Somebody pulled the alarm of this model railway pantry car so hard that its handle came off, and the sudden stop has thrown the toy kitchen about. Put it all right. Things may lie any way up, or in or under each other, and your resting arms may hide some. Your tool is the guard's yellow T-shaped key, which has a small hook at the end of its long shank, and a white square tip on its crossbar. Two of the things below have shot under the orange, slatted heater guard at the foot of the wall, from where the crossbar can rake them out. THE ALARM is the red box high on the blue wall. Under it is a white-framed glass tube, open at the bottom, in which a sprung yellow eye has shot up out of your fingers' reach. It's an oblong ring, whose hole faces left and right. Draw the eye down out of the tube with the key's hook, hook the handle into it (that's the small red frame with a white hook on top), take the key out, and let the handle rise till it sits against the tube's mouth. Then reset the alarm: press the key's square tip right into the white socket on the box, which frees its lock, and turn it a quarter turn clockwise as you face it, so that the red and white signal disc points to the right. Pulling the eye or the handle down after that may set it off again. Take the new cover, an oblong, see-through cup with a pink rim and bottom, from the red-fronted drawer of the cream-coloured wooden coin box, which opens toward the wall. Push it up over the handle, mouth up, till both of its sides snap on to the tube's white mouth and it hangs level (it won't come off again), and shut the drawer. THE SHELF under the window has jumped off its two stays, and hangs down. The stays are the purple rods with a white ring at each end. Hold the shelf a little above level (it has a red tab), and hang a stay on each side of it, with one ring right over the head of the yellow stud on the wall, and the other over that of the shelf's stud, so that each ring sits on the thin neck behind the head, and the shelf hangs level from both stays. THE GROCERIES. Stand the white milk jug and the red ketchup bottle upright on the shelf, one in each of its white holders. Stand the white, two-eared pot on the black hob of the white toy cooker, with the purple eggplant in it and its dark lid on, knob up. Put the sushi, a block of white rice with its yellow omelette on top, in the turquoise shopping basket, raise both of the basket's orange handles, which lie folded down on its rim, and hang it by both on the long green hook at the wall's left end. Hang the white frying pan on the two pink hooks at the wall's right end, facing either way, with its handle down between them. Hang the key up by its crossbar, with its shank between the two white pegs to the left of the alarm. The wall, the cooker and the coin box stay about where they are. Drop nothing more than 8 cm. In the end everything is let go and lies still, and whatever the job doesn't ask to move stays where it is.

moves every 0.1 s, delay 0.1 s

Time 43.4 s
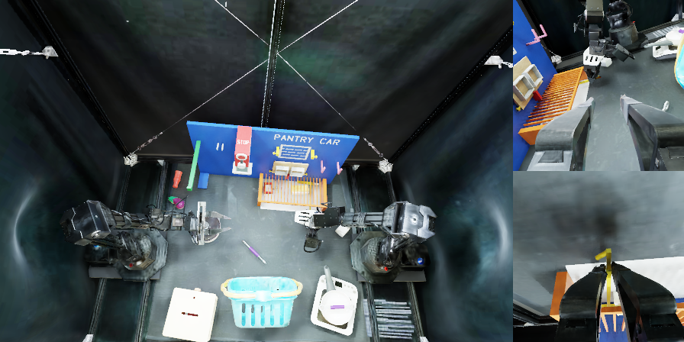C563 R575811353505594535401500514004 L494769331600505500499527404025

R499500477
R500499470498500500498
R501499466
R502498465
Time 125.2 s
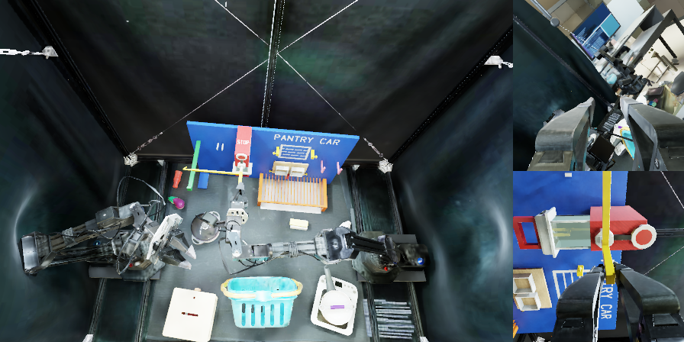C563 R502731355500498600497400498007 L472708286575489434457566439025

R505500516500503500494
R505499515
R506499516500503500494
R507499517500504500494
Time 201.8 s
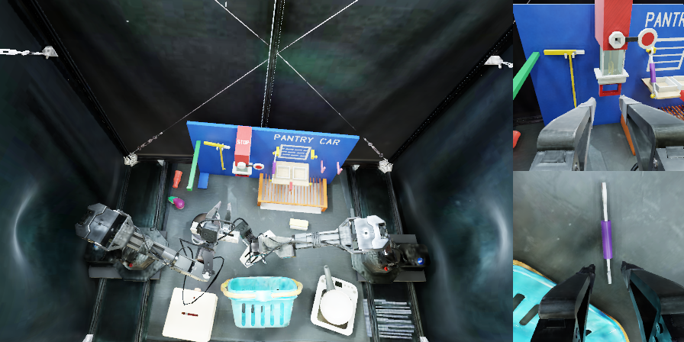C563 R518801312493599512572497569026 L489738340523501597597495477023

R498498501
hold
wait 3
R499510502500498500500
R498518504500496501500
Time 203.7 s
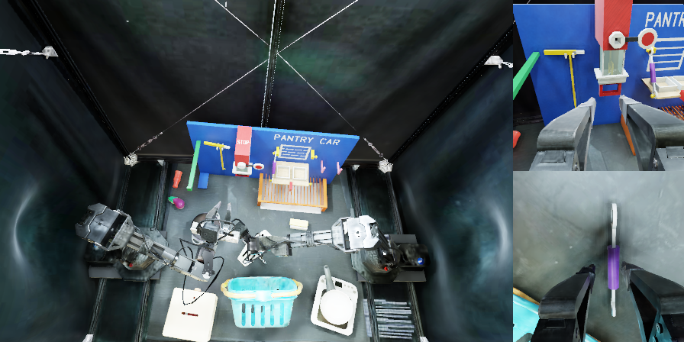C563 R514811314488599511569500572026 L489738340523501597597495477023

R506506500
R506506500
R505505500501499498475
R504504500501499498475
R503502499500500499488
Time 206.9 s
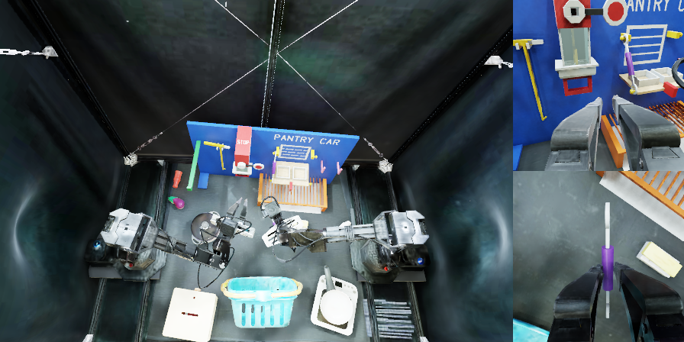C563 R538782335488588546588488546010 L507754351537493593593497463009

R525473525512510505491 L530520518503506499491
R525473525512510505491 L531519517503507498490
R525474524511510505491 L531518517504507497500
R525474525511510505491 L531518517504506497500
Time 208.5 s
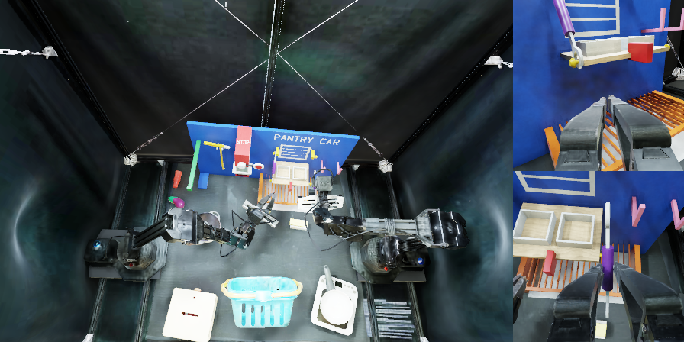C563 R569754364502556583600495502010 L535778367556482581583502444000

R511489510505505502491 L501491501
R508491509505504501491 L500493501
R507492508504503501491 L500495500
R506492507504503501491 L499497500
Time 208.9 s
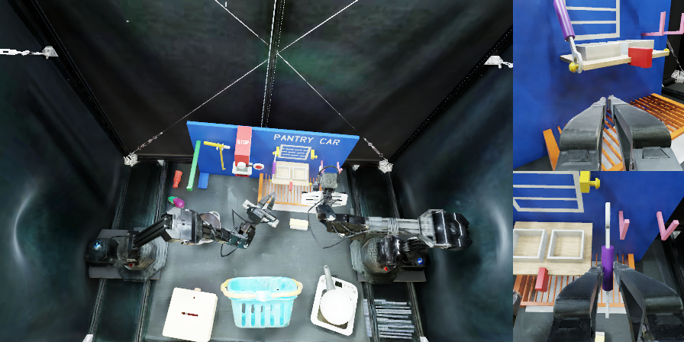C563 R573750367504552586600497497010 L536776367555481581583501444000

R506492507504503501491
R506493507504503501491
R506494506503503501491
R504495504502502501491
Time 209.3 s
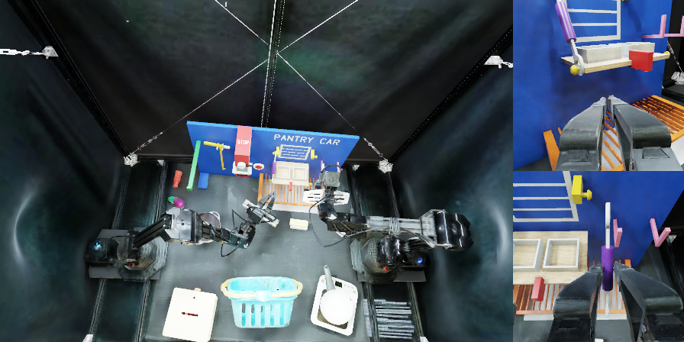C563 R574749369506549587600498494010 L536776367555481581583500444000

R502497503
R501497503
R500498503
R500498502
R500498502
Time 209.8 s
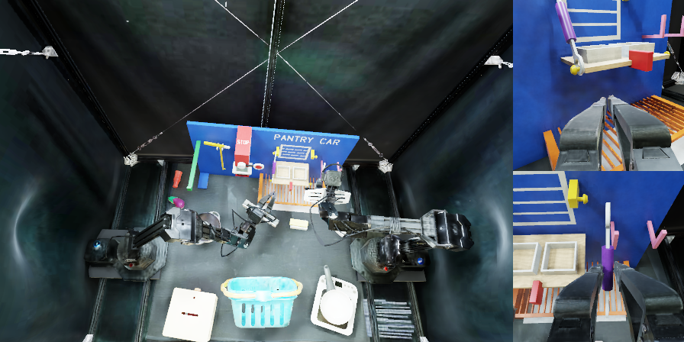C563 R575748369507549587600498493010 L536776367555481581583500444000

R500498502
hold
hold
hold
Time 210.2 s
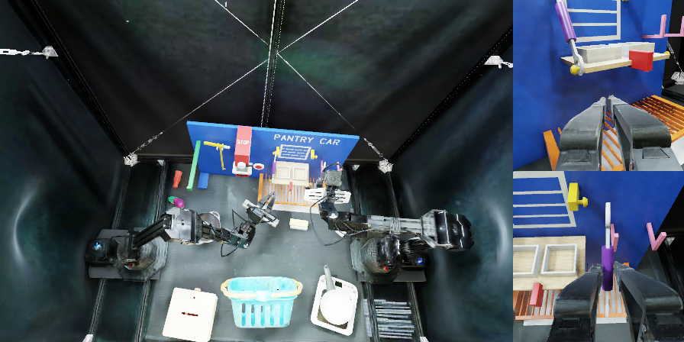C563 R575748370507548587600498493010 L536776367555481581583500444000

hold
R499503505 L504497506
R498506511 L508494512500500499500
R498509515 L511492518
R498510516 L511493520
R498511516 L509493516
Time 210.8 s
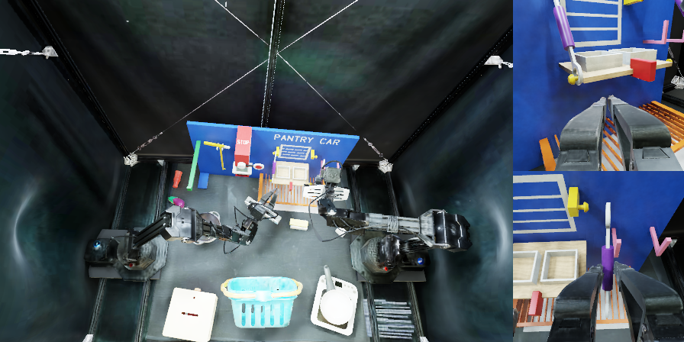C563 R575749373507548587600499493010 L538773371555481581583498444000

R498511516 L507493511
R499508510 L505496506
R500508509 L503495503
R499507508 L502494501
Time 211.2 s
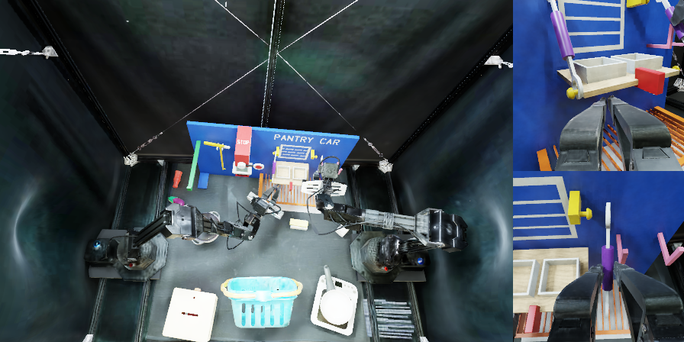C563 R574752378507548587600499493010 L540772374555481581583499444000

R499508509 L501493501
R499506506 L501494502
R500505503 L501492502
R500503500 L501491502
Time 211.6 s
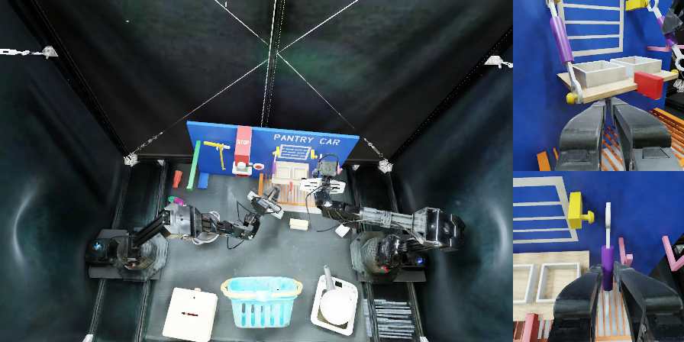C563 R574753381507548587600499493010 L540770374555481581582499443000

R500502500 L501489502
R500502500 L500489502
R501503500 L500491502
R501502500 L501493502
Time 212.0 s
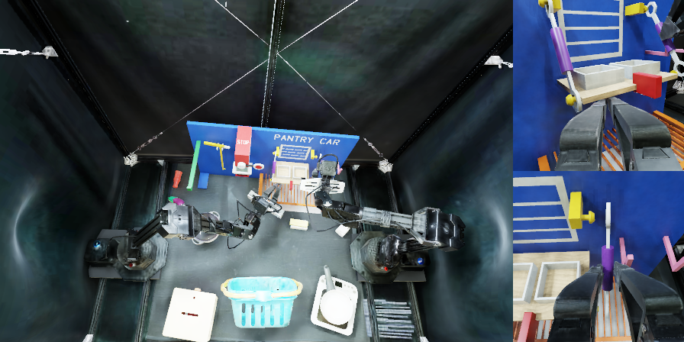C563 R574754381507548587600499493010 L540768374555481581582499443000

L501496502
L500496502
L500496502
L501496502
L500497502
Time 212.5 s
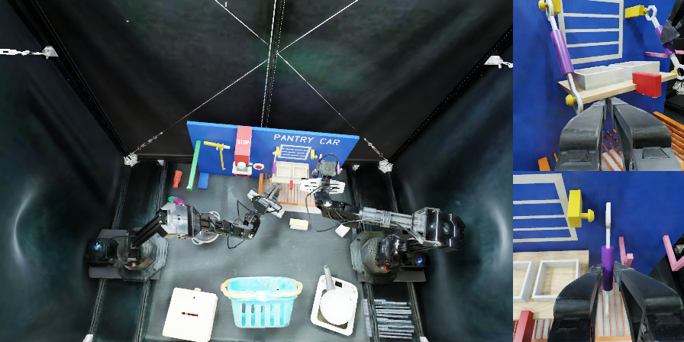C563 R574754381507548587600499493010 L540767374555481581582499443000

L500497502
hold
hold
hold
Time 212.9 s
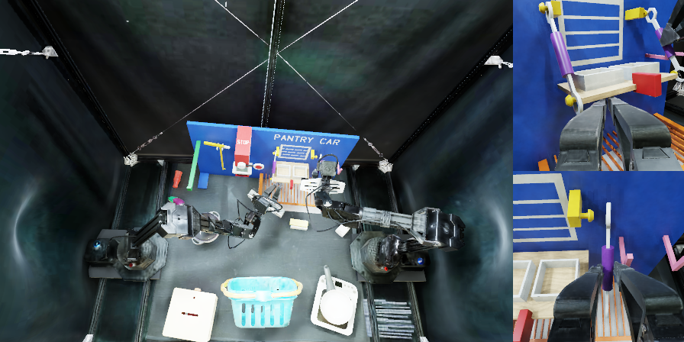C563 R574754381507548587600499493010 L540767374555481581583499444000

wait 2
R497499500502496502492 L500501500
R493498499503493504492 L500502500
R492496498503491505492
R492494498502493504492 L500503500
R493495499502496502491 L500503500
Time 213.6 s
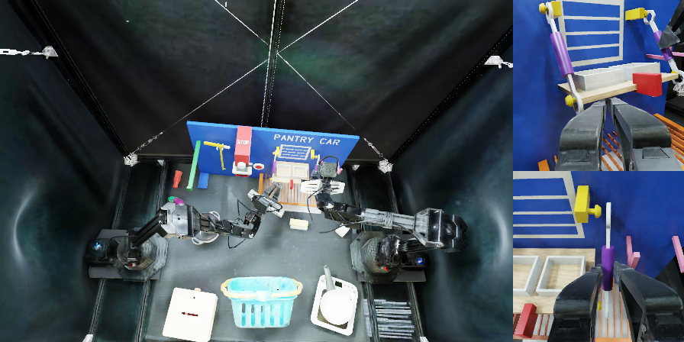C563 R571755381498547588600502501010 L540767374555481581583499444000

R496495500 L500503500
R497496499 L500503500
R497497499 L500503500
R497497499 L500503500
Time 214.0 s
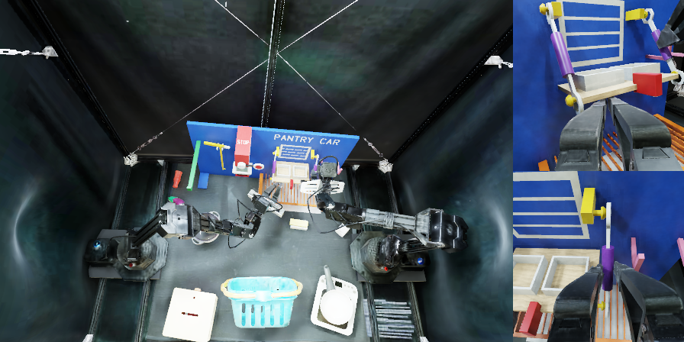C563 R571754381497546589600503502010 L540767374555480581583499444000

R498496499 L500503500
R498497499 L500503500
R498497499 L500503500
R498497499 L500503500
R498498499 L500503499
R498498499 L500503499
R498498499 L500503499
R499499499
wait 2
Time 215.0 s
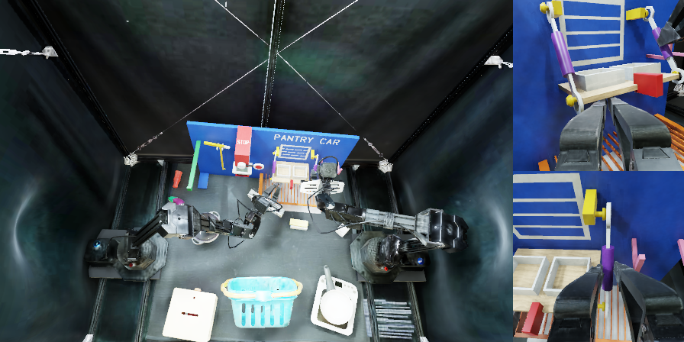C563 R570753381497545589600503502010 L540767374555480581583499444000

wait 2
R499500500
R498499500
R496499500
R494500500
R492501500
R491501500
R492500500
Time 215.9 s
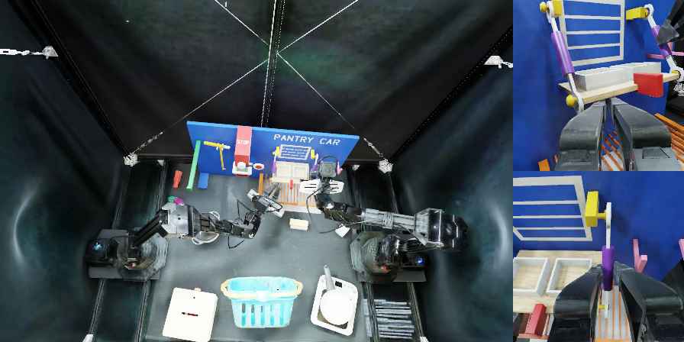C563 R570753381497546589600504501010 L540767374555481581583499444000

R495500500
R496500500
R496500500
R497500500
R497500500
R498501500
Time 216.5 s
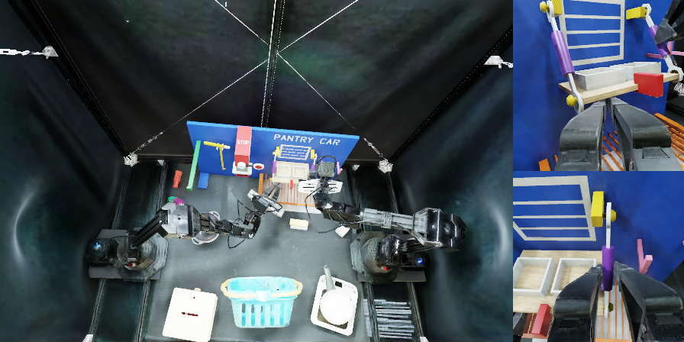C563 R569753381497546589600504501010 L540767374555481581583499444000

hold
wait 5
L501502500
L501504500
R500500500499500500515 L500506500
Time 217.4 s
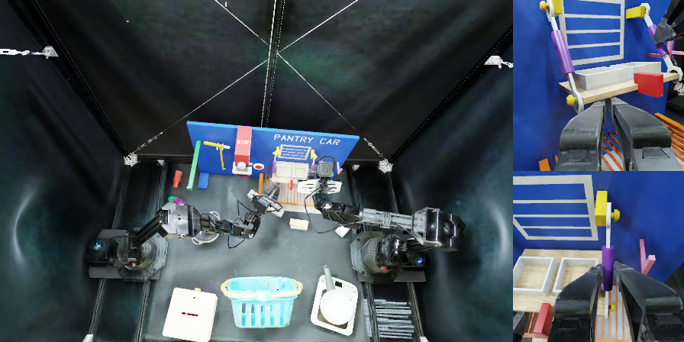C563 R568753381497545589600503502010 L540768374555481581583499444000

R500500500499500500515 L500506500
R501500500499500500512 L500507500
L500507500
R501497496 L499509499
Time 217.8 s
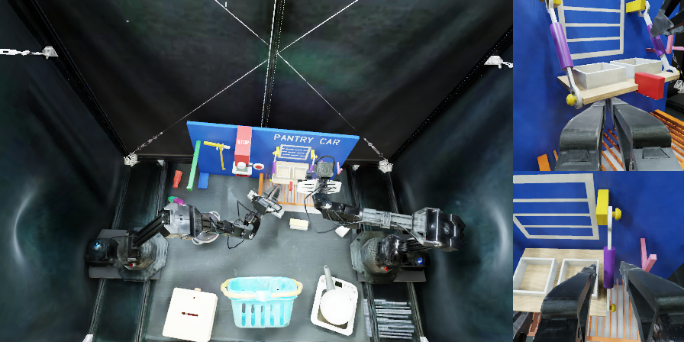C563 R568754381496546589600503502023 L540770374555481581583499444000

R501494491 L498511498
R501494489 L496510494
R501493490 L495508491
R501494492 L495505488
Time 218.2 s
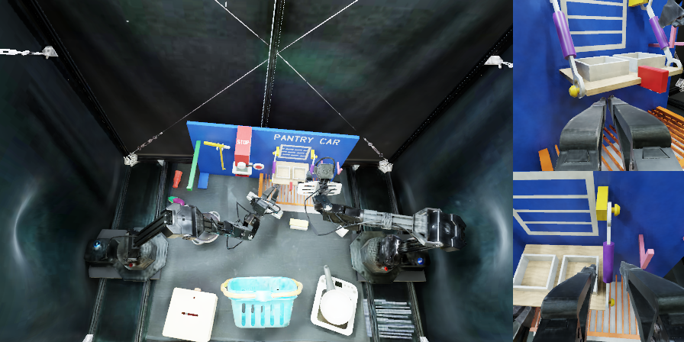C563 R568753378497547588600503502024 L539772374554480582583499444000

R502494494 L496506487
R501495493 L498503491
R501494492 L499501495
R500494491 L499501497
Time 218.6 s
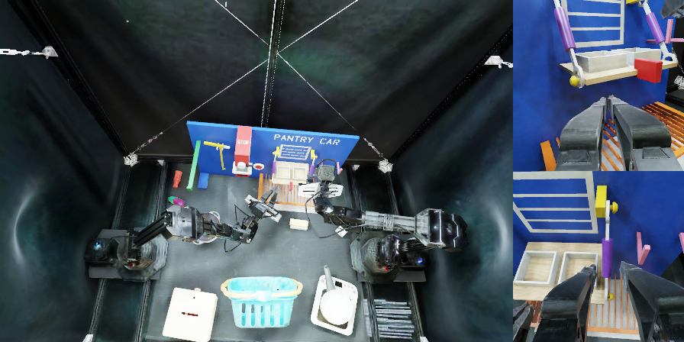C563 R568752376497546588600503502024 L538774371555480581583499444000

R501495493 L499501498
R501496496 L500500498
R501497498 L500501498
R501498499 L500500498
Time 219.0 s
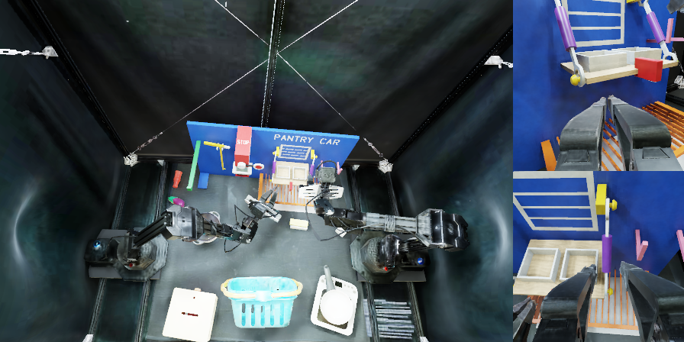C563 R568751374497546589600503502024 L538774371555481581583499444000

R501498499 L500500497
R500498499
hold
hold
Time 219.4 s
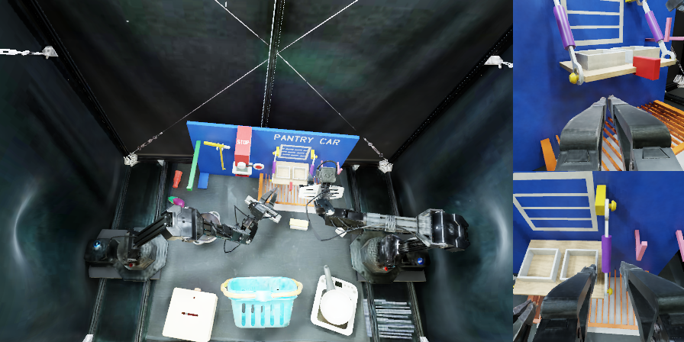C563 R568750374497546589600503502024 L538774371555481581583499444000

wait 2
R501495486500498499500 L495501493
R503490472500496498500 L490503485
R502492476500497499500 L493501487
R506500474500491496500 L492500485
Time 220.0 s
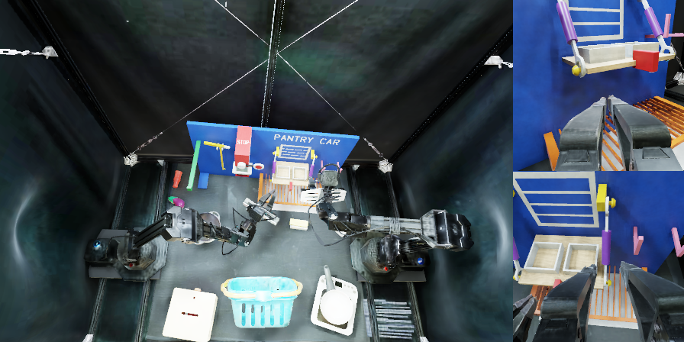C563 R568747367493546588600503506024 L536776367555481581583500444000

R511505472501486493500 L488500485
R513507466501481491500 L490499489
R512509464501479490500 L495498493
R513511465500480490505 L498497499
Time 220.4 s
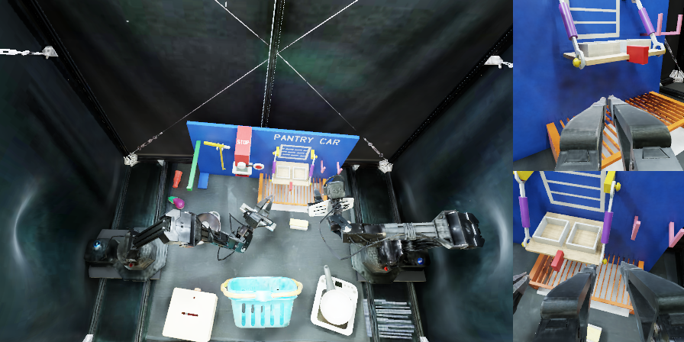C563 R572747357479546586596495526024 L533777363555481581583500444000

R512512465500480490505 L499497501
R513513465500480490505 L499497502
R513514465501479489500 L499497502
R512514464501479489500 L499498502
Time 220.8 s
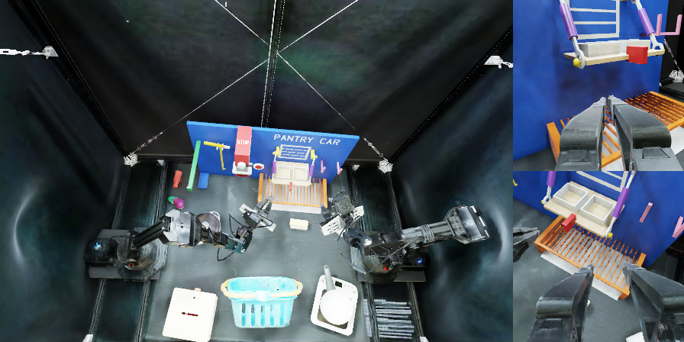C563 R576748345464549580587487547029 L533776363555481581583500444000

R512515464501480489500
R512515465501480490500
R512517465501480489500
R512517465501480489500
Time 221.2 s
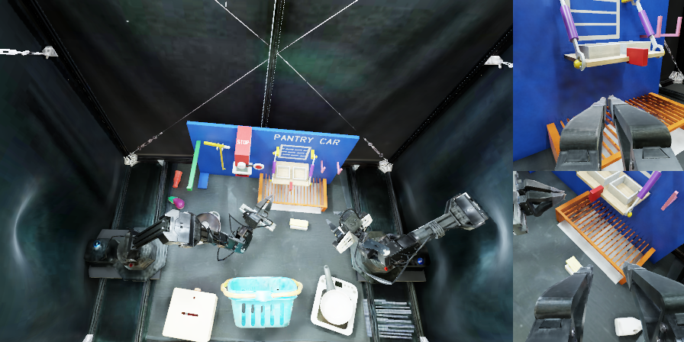C563 R580751332450553568570479568030 L533776363555481581583499444000

R512517464502480489500
R512518464502480490500
R512519464503479489500
R512520465503479489500
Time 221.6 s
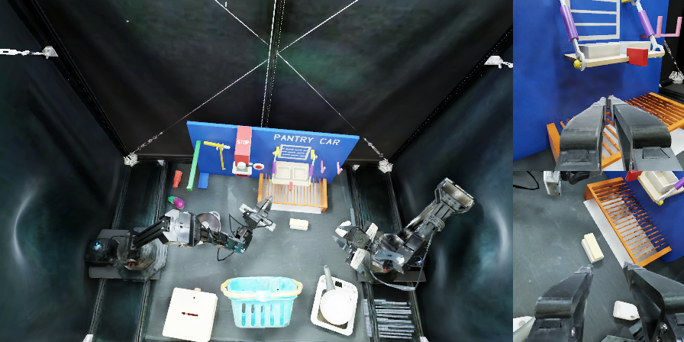C563 R584754319439558554548473583030 L533776363555481581583499444000

R513521465503480490500
R513522465503480490500
R513522465503479490500
R513523465503480490500
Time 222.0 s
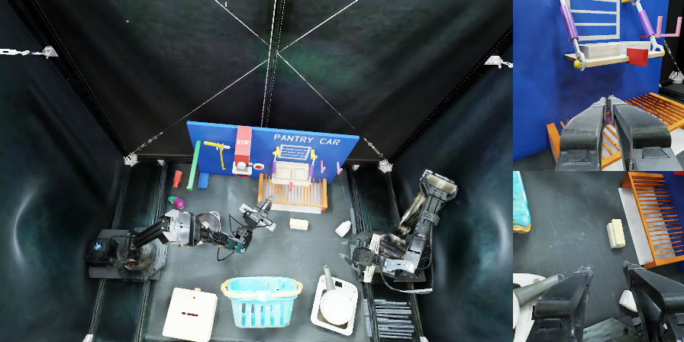C563 R589760305433566535518468593030 L533776363555481581583499444000

R513524464503480490500
R513525464504479490500
R513525465504479491500
R508520478504487494500
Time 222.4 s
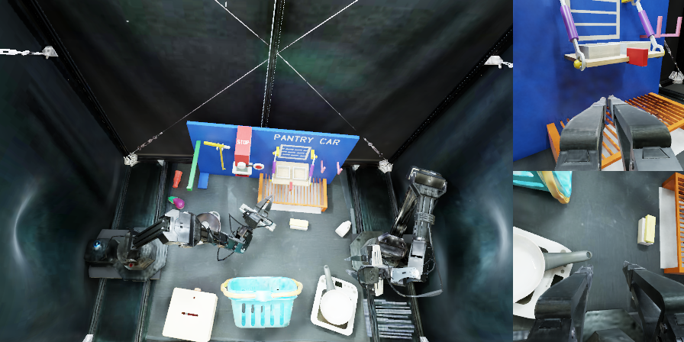C563 R593766294433572520494467594030 L533776363555481581583499444000

R508520478504487493500
R510523474504485492500
R508520480503488494500
R509522478503487494500
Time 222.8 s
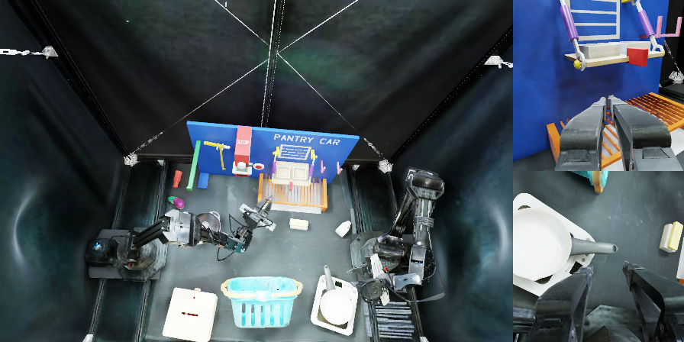C563 R597771283436577508472468591030 L533776363555481581583499444000

R510524474503484493500
R509521480503487494500
R510522479503487494500
R511525474504485493500
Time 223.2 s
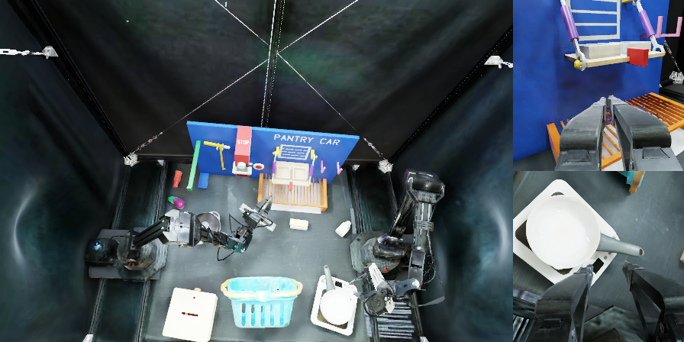C563 R599776275441580498456470585030 L533776363555481581583499444000

R509522480504488494500
R509522481503488494500
R509522481502488494500
R509522480502488494500
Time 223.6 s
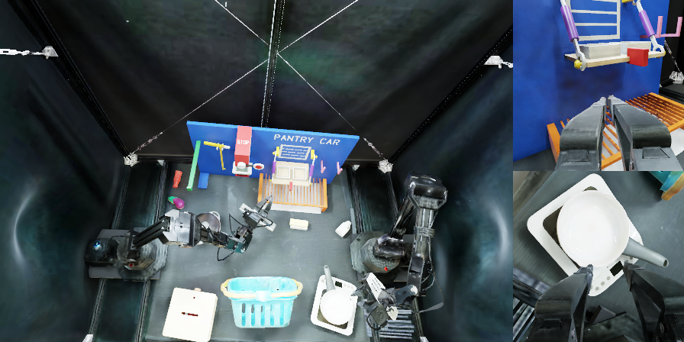C563 R602781268446584490442472577030 L533776363555481581583499444000

R506518489502493495500
R505516493503495496500
R504516494503495496500
R504515493502495496500
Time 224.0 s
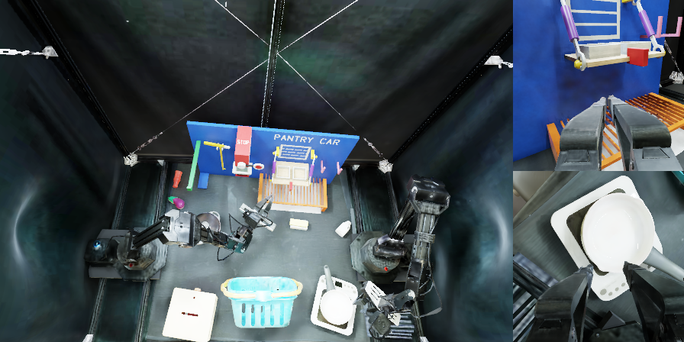C563 R605784262451586485433474569030 L533776363555481581583499444000

R504513494502496496500
R503512496502497497500
R503512496502497497500
R502511495502497497500
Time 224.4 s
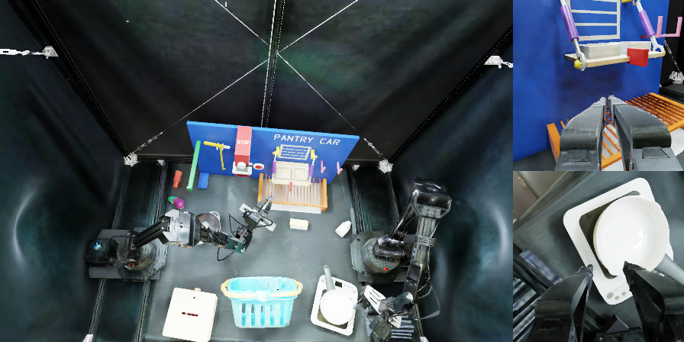C563 R606787259455588482427476564030 L533776363555481581583499444000

R502511496502497497500
R501509497
R501507499
R500506500
